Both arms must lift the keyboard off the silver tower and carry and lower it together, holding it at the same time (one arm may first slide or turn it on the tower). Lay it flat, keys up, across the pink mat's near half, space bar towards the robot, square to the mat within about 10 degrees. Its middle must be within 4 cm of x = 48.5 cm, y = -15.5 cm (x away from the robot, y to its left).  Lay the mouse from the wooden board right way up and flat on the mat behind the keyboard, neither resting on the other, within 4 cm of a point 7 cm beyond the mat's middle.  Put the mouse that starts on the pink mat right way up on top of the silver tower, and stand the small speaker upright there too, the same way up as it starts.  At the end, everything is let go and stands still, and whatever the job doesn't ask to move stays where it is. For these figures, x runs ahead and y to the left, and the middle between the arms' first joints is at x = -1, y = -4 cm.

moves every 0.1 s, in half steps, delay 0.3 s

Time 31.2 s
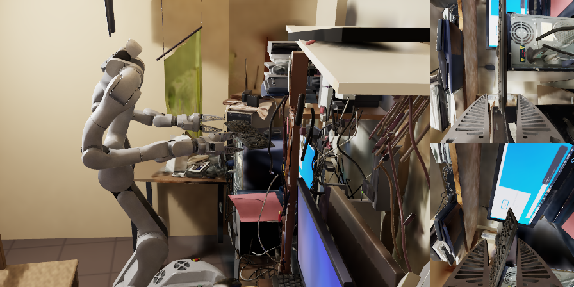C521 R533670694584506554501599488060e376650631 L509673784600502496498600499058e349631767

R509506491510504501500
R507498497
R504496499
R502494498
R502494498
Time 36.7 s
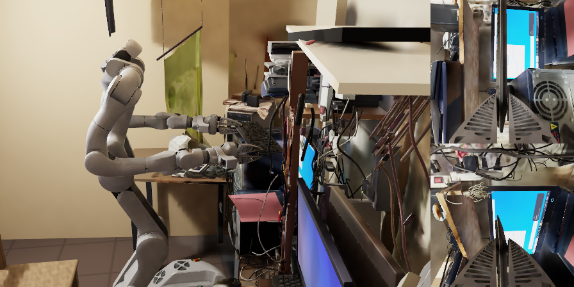C521 R551665649591504541495600503021e386656619 L533664737599502487497600498021e364649758

R508510402500502498490 L520504404500502498490
R508514404 L520508406
R497544425498502500490 L507540426
R488570446 L497568449500502498490
R478596471 L484592471e507502497
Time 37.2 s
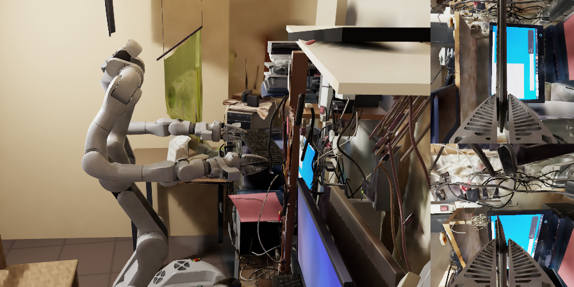C521 R553667626592503539495600503021e390656610 L537666714599503485497600499021e370655749

R474604486 L478600487
R472608496 L476604497
R472608496 L476604497
R474606498 L478602499
R474606498 L478602499
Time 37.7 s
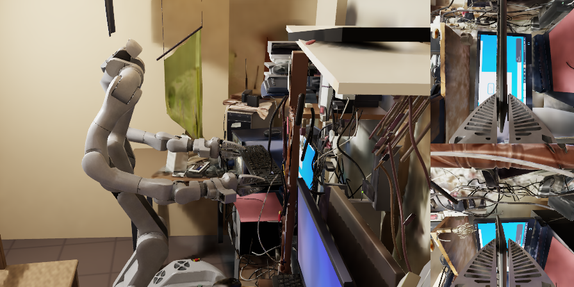C521 R548689617592503539496600502021e392657606 L533688705599502484498600499021e374657745

R476602497 L480598497
R478600497 L480596497
R482594499 L484592500
R486590500 L488588500
R490584503 L494580501
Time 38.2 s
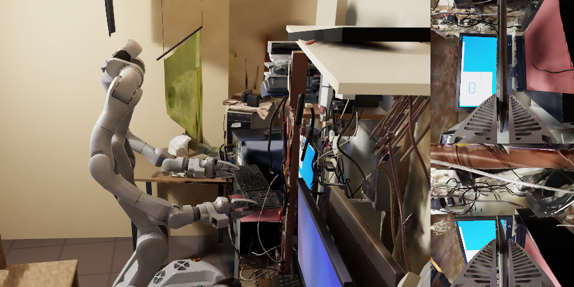C521 R541715617592503539495600502021e398659608 L527714706599502484498600499021e379659744

R493578503 L495576503
R500554502 L502552500
R504534499 L507532497
R505518497 L507514495
R503512496 L505510495
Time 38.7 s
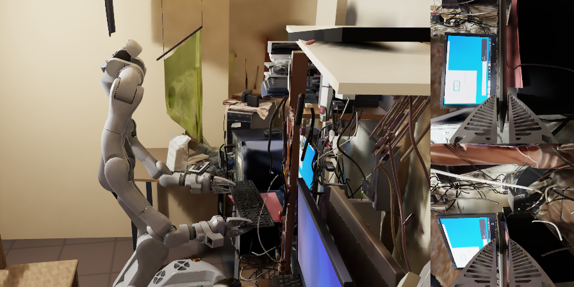C521 R538735619592504539495600503021e409662610 L523734708599502484497600499021e390662743

R503504496 L505502495
R501500496 L503498494
R501500496 L501498494
R501500496 L501498494
R499500496 L501498494
